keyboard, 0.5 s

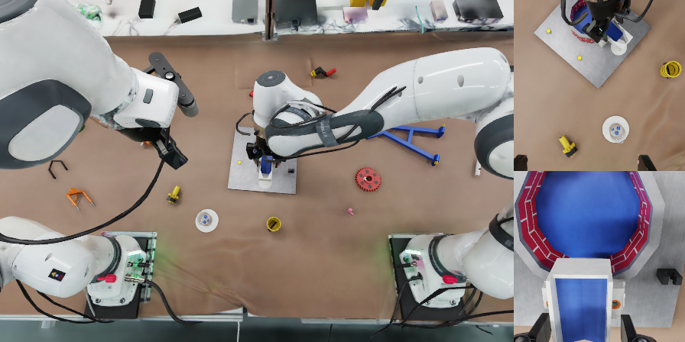R 15 834 313, -2 97 -25, 100 0 -8, 58. L -194 495 229, 9 99 8, 58 1 -81, 85. Camera 930, -3 94 33, 100 3 0

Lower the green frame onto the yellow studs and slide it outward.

R> r9 w2 L> a11 f5 w6 q1
